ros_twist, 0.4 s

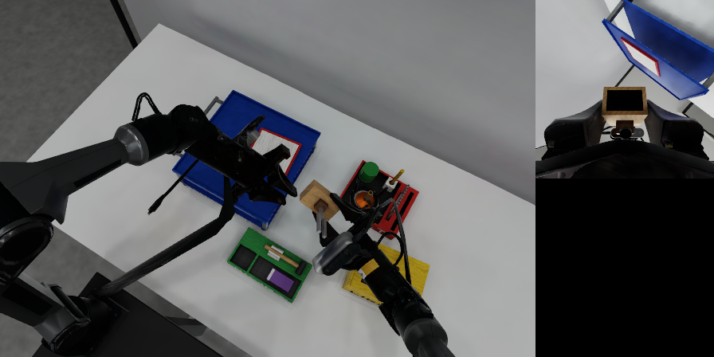R 412 10 191, 49 86 -18, -72 27 -64, 44. L 374 87 249, 17 -76 -63, -65 40 -65, 21. Camera 167 1 835, 34 20 -92, 52 -86 0

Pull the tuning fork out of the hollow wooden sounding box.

right_twist: {linear: {x: 0.000, y: 0.000, z: 0.000}, angular: {x: 0.00, y: 0.01, z: 0.01}}
right_gripper: {position: 0.000}
left_twist: {linear: {x: 0.014, y: -0.038, z: -0.013}, angular: {x: -0.10, y: 0.10, z: 0.02}}
left_gripper: {position: 0.022}
